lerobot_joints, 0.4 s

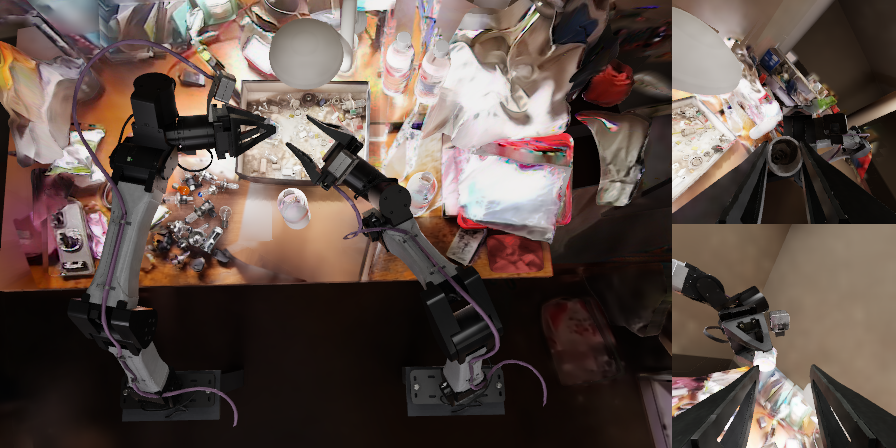R joints 26 112 70 75 -29 -8, 437 -3 392, 45 76 47, 68 -63 38, 52. L joints -12 114 120 -36 66 -19, 450 59 397, 16 -96 -21, -65 -26 71, 31. Camera 83 -57 1254, 22 0 -97, -2 -100 0
{"right_j1.pos": 26.2, "right_j2.pos": 112.0, "right_j3.pos": 70.2, "right_j4.pos": 74.6, "right_j5.pos": -28.9, "right_j6.pos": -8.1, "right_grip.pos": 58, "left_j1.pos": -11.9, "left_j2.pos": 114.3, "left_j3.pos": 119.9, "left_j4.pos": -36.0, "left_j5.pos": 65.7, "left_j6.pos": -18.6, "left_grip.pos": 34}

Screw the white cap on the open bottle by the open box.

{"right_j1.pos": 27.1, "right_j2.pos": 118.3, "right_j3.pos": 76.4, "right_j4.pos": 79.2, "right_j5.pos": -30.8, "right_j6.pos": -8.2, "right_grip.pos": 58, "left_j1.pos": -11.4, "left_j2.pos": 117.1, "left_j3.pos": 124.2, "left_j4.pos": -32.1, "left_j5.pos": 68.0, "left_j6.pos": -24.0, "left_grip.pos": 0}
